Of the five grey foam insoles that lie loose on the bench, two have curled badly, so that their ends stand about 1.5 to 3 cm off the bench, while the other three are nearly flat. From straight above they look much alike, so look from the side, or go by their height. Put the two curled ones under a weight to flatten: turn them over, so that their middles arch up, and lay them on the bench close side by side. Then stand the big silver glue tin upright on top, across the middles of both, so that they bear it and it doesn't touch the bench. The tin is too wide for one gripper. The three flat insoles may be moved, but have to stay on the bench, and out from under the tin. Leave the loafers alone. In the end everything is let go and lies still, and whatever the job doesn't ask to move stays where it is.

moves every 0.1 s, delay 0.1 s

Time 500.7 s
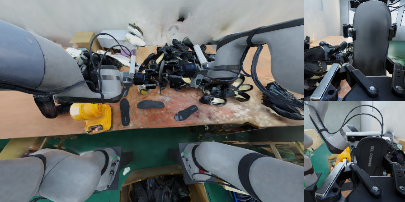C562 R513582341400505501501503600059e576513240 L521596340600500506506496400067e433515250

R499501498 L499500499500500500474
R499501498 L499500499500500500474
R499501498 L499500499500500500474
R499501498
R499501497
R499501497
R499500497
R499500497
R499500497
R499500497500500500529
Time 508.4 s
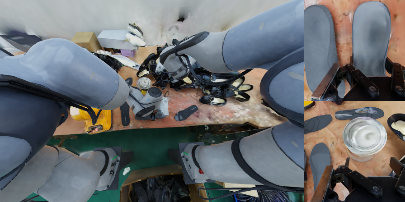C562 R506643372440579512520500598088e572522275 L506675309499600500501500400067e448522262

L507503505
L507503505
L506504504
L505504503
L503503501
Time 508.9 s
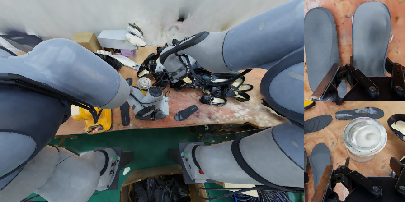C562 R506643372440579512520500598088e572522275 L507676310500600500502500400067e449523263

L501502500
hold
hold
hold
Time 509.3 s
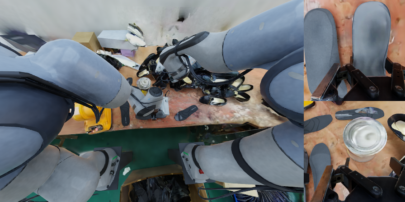C562 R506643372440579512520500598088e572522275 L508676310500600499502499400067e449523264

L500500500501500500517
L500500500501500501517
L500500500501500501517
L499500500500500501510
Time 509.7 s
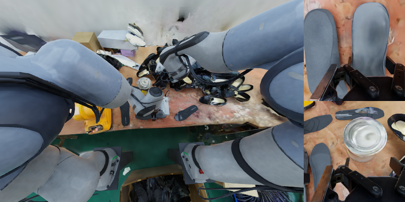C562 R506643372440579512520500598088e572522275 L508676310500600499502499400084e449523264

hold
L498499501
L498499501
L498499501
L498500501
L498500501
L498500501
L498500501
L498500501
L498497501
L498495500
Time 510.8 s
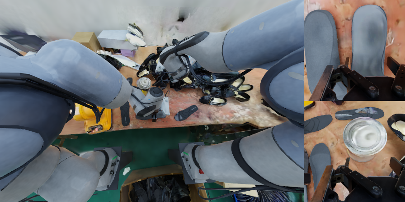C562 R506643372440579512520500598088e572522275 L508676310500600500502500400084e449523264

L497488500
L496481500
L491468501500500499500
L486455501
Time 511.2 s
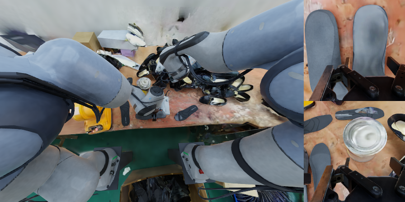C562 R506643372440579512520500598088e572522275 L508674311500600499503499400084e448522262

L477443505500503495500
L468436507501504493500
L458435511501506489500
L451437515501506487500
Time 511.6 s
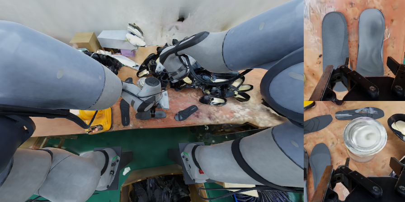C562 R506643372440579512520500598088e572522275 L503657316509600497501497400084e442517249

L449442521501507485500
L450446527501507484500
L457456529501507484500
L465464528500506485500
